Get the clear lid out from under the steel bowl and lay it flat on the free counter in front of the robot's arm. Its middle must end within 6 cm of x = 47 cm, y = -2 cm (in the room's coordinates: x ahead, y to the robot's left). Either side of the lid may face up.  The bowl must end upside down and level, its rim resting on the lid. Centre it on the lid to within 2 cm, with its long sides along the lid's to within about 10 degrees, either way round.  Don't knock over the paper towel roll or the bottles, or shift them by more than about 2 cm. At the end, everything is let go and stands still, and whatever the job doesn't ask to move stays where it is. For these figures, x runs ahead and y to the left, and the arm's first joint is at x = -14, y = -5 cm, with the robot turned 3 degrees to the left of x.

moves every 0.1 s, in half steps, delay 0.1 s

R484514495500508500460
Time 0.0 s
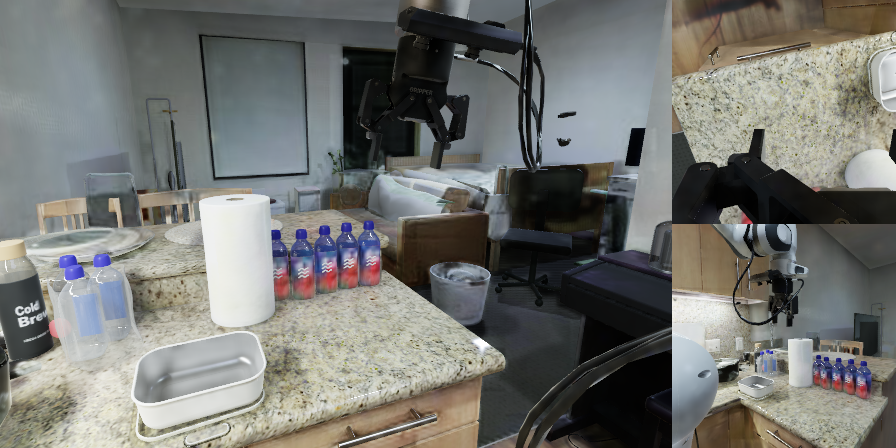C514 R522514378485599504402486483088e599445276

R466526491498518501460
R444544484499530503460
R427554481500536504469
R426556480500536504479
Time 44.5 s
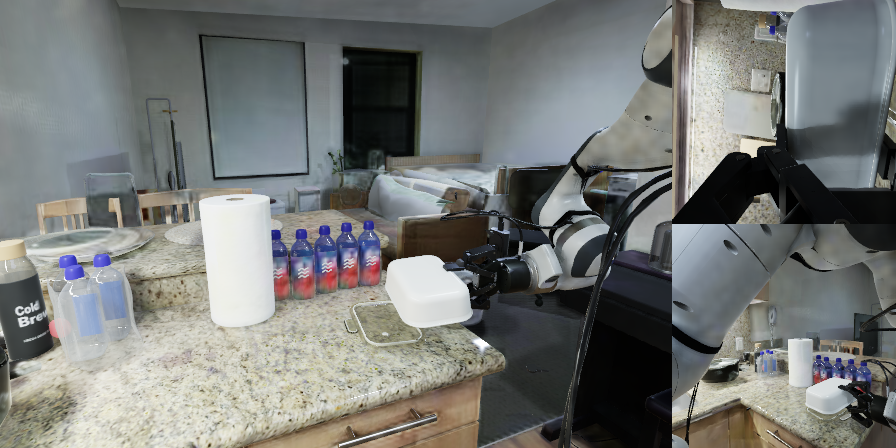C514 R550575421401505485504599510059e617478356

R423498547491502469490
R424500549492504471490
R430502548492504472490
R437502544492504475490
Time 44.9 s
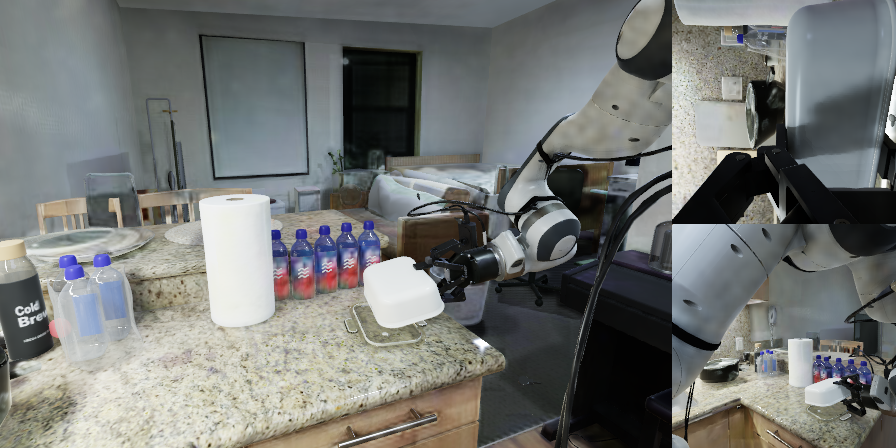C514 R538577428403519484518598508059e609476357

R457498534493504481490
R474508523494504488490
R488516515494504492490
R497524511495504494490
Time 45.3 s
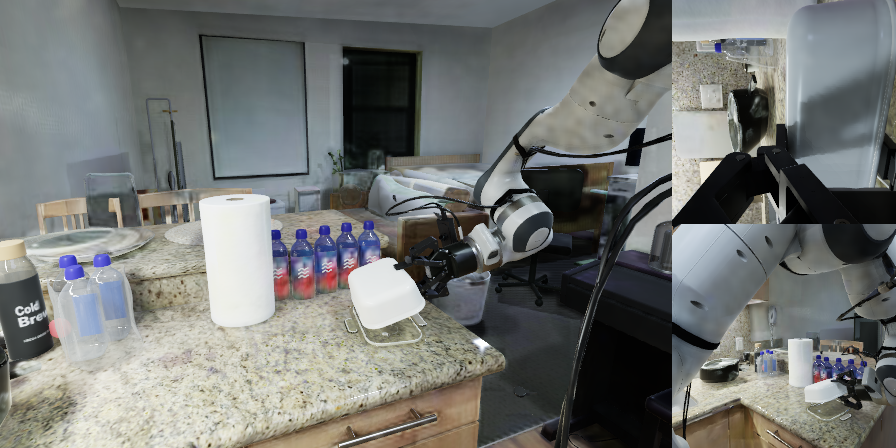C514 R531579432405527484527596507059e604476358

R498522510494504497490
R497522508495504498490
R497520508e489510510
R497518508e488510508
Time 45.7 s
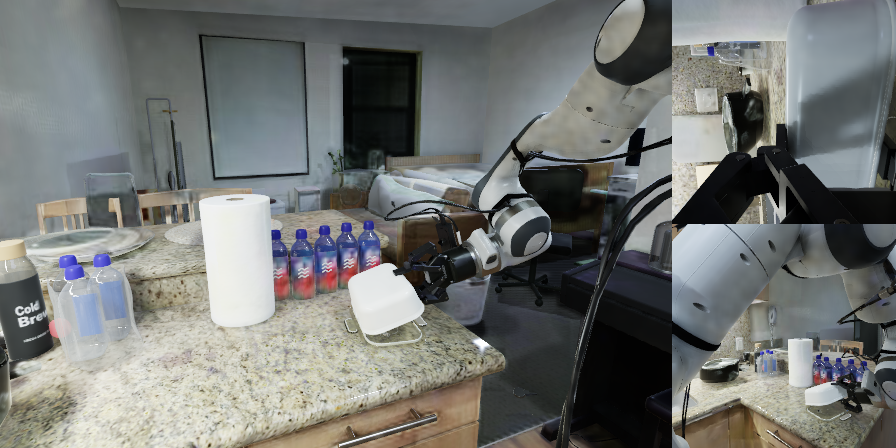C514 R531582433405528485528596505059e604477359

R497516508
R495514507
R497510506
R497506506
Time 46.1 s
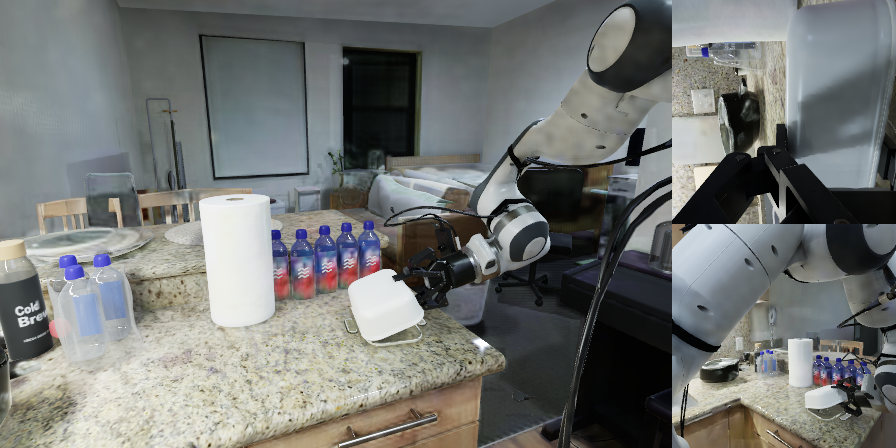C514 R531585433405529485528596504059e603479360

R497506508
R499506507
R497504508
R497504506
R498506505
R498504505
R498504505
R498504505
R498504505
R498504505
R500504504
R500504504
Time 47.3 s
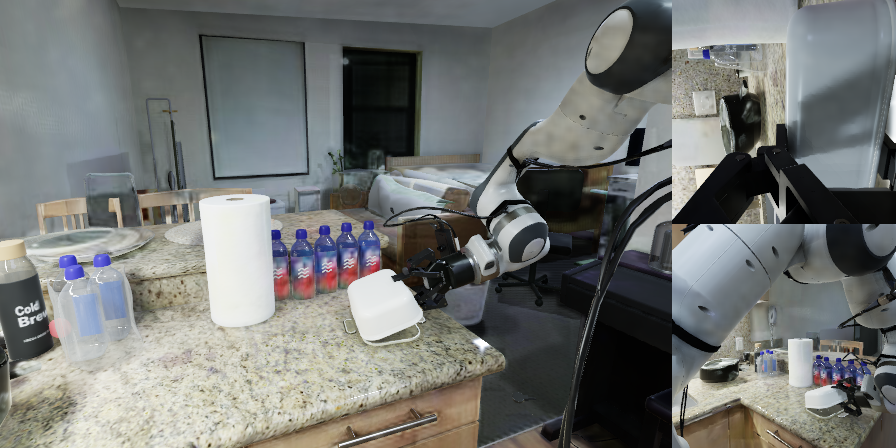C514 R530585433405528485528596504059e603479361

R502504504
hold
hold
hold
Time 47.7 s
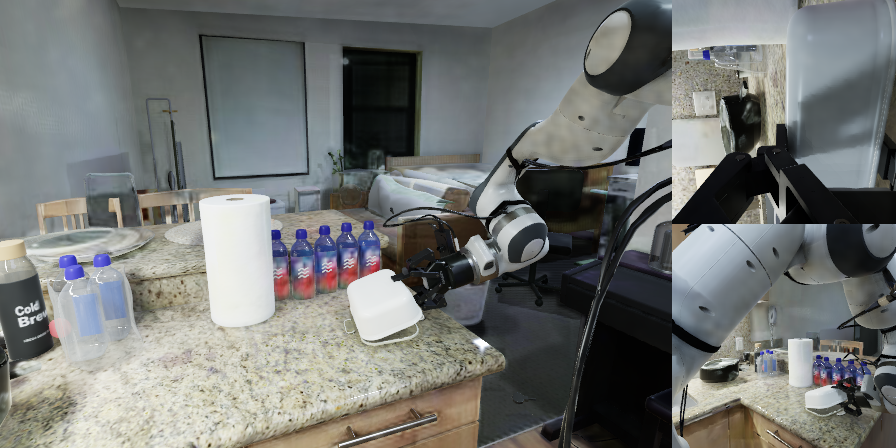C514 R530586433405528485528596504059e602480361

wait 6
R503502501501500497530
R503502501501500497530
R503502501501500497530
R497496495500498500522
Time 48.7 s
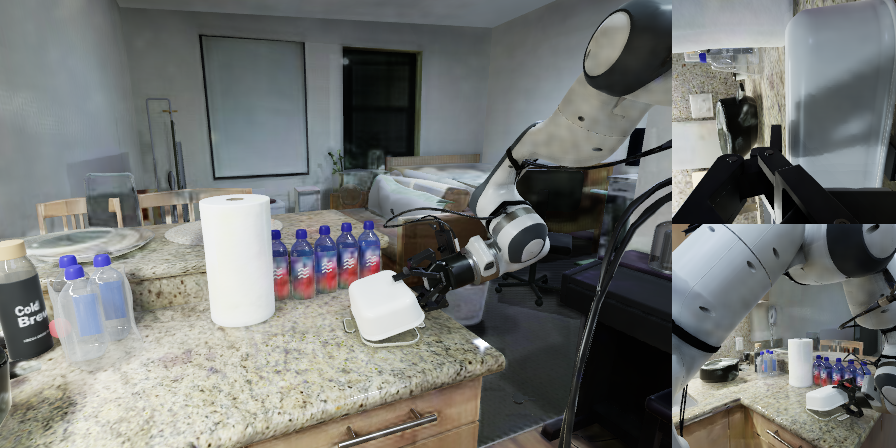C514 R531587434405530486529596504070e602480361

R493490490499496503513
R491488491
R493488490
R493488490
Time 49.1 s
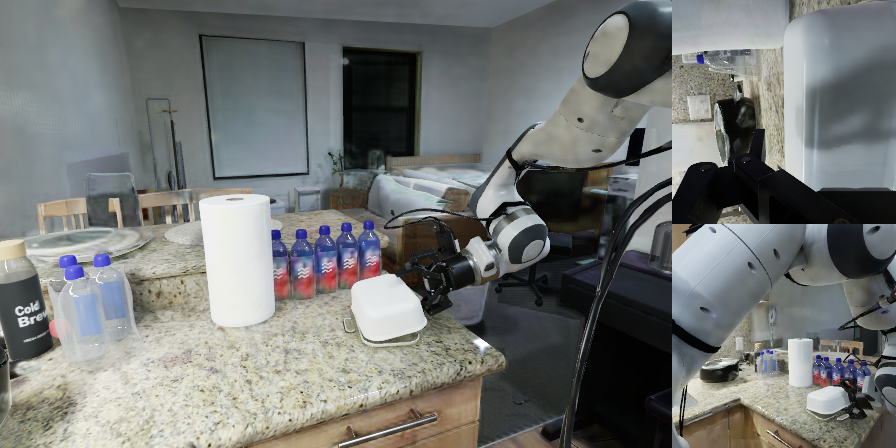C514 R531587435406530487530595504088e602480361

R495488491
R497490490
R501492493
R502494495
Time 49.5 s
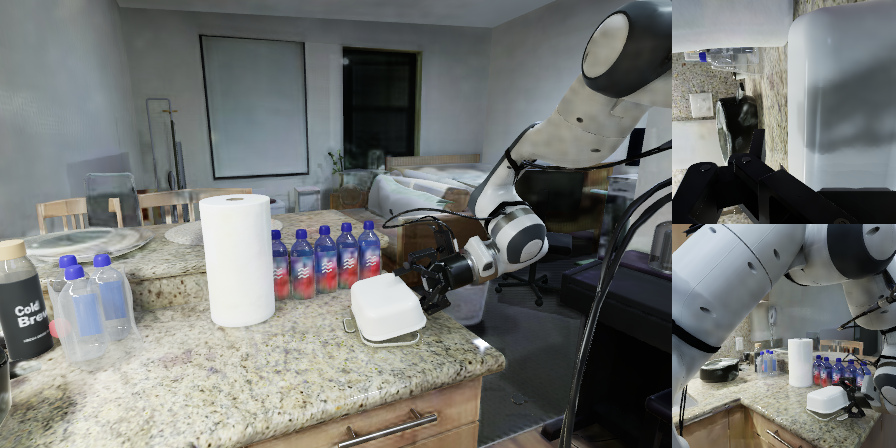C514 R530587434405529486529596504088e602480361

R503494496
R512498498500500496500
R520502499501500493500
R532508501502500486500
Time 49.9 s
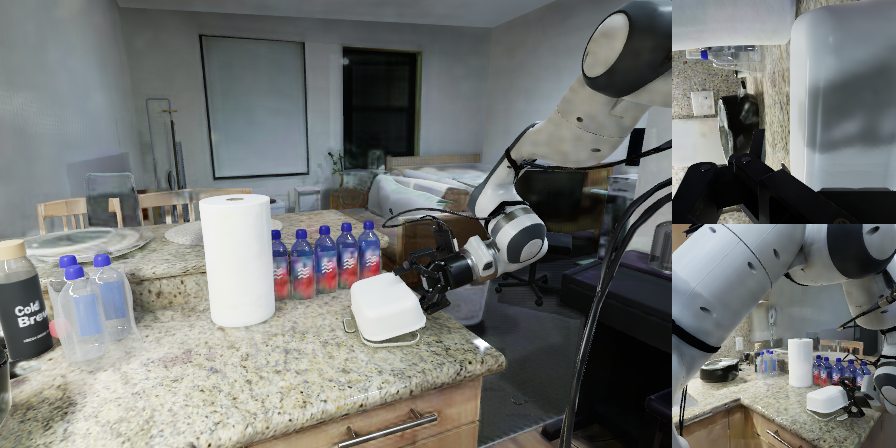C514 R530586434405529485528596504088e602480361

R545514504502502481500
R556516509502504478500
R563518512501504477500
R572496512500506478500
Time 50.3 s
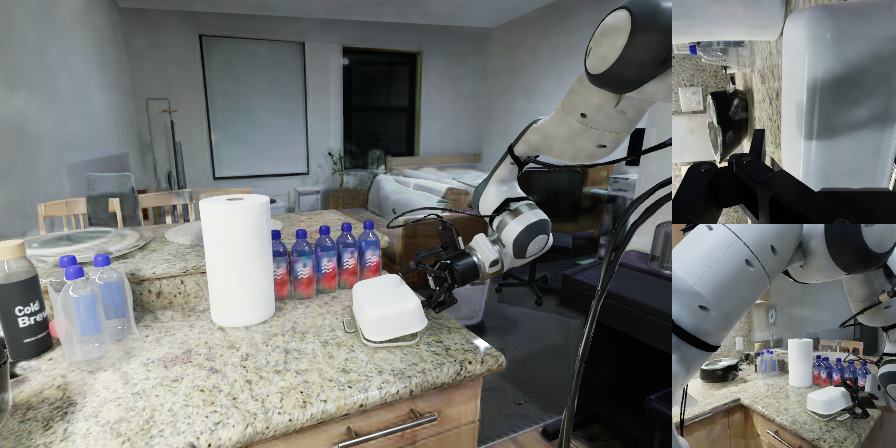C514 R535587434407534484533594507088e603478360

R577472514498506479500
R576434512500506473500
R573402510500504470500
R567380503501504468500
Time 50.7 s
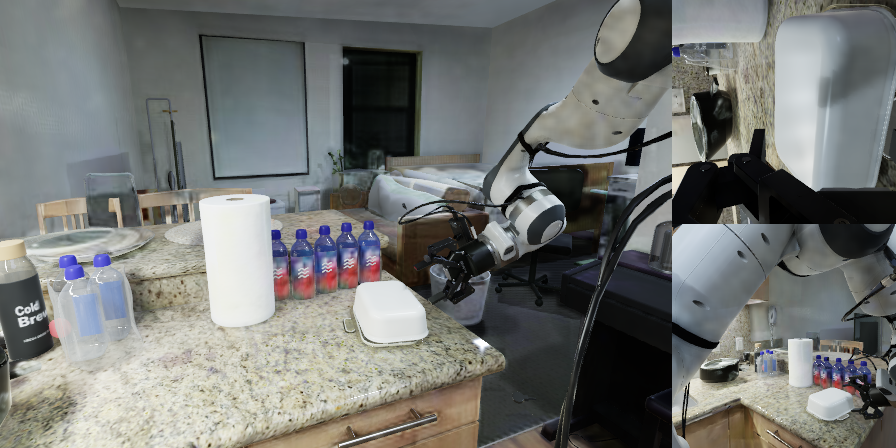C514 R545582437411543485542590508088e603474356

R563368496500504466500
R545408488498504474500
R527450483496504484500
R510492481495504491500
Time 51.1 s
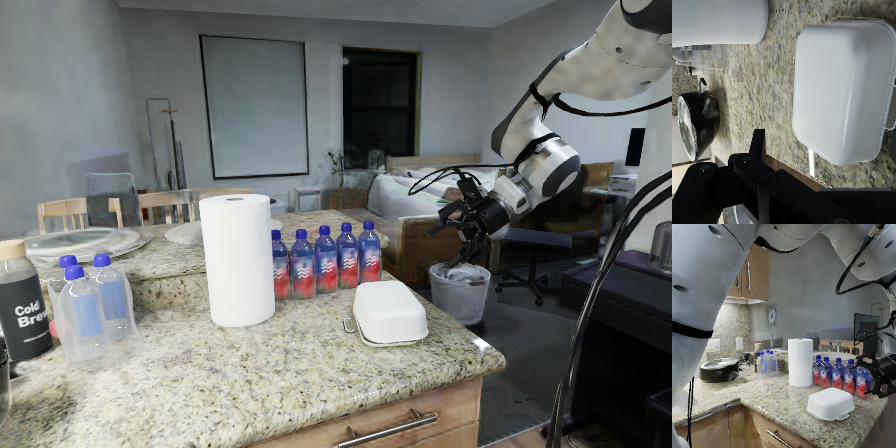C514 R553564439418555487554583511088e602464347

R505516484493504495500
R502522487494504497500
R505518493495504496500
R504512498496504497500
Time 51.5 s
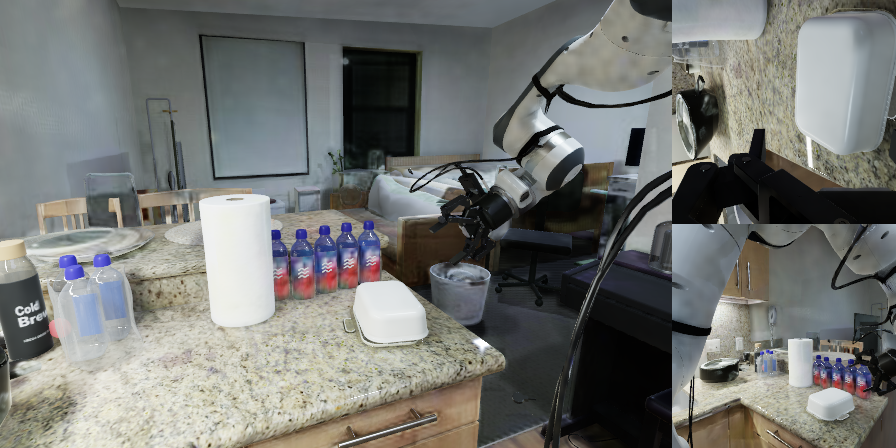C514 R554563437418556486555583510088e601461344

R502506504
R501504506
R499502507
R499502507
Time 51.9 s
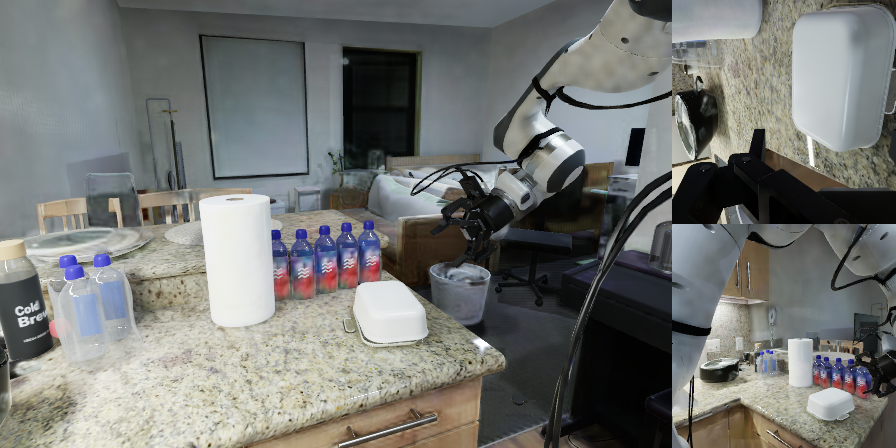C514 R554564436419557486556582508088e601461344

R500500504
hold
hold
hold
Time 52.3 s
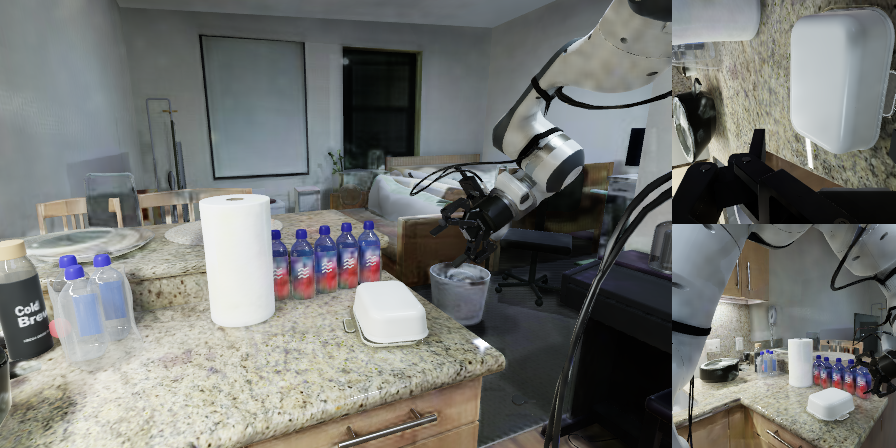C514 R554564437419557487557582508088e601461344

hold
hold
hold
hold
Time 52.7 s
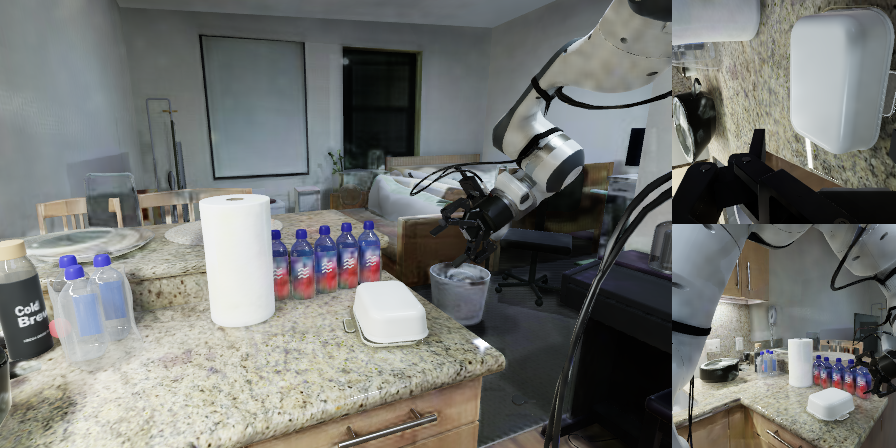C514 R554564437419557487557582508088e601461344

hold
hold
hold
hold
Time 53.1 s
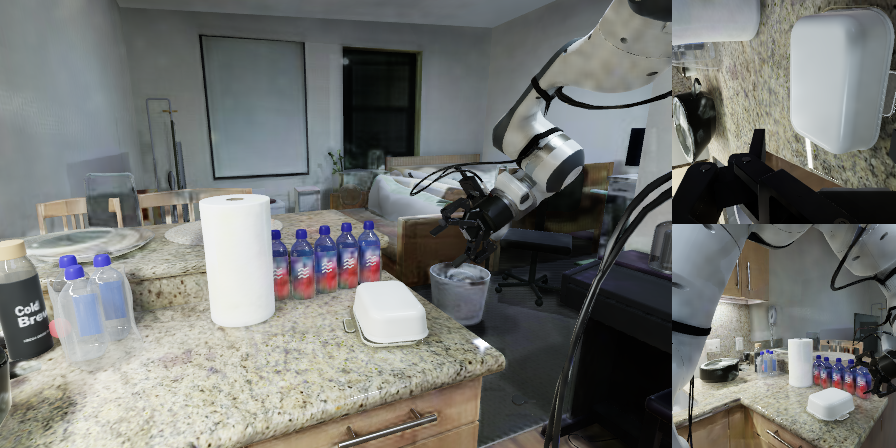C514 R554564437419557487557582508088e601461344

hold
hold
hold
hold
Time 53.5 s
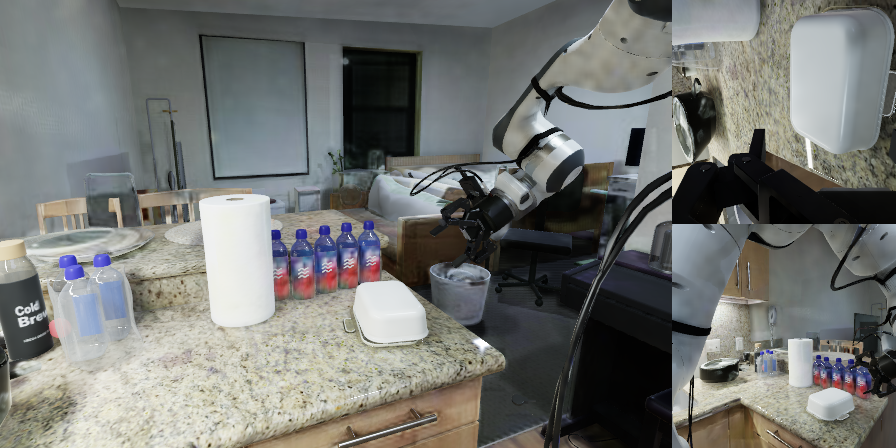C514 R554564437419557487557582508088e601461344

done
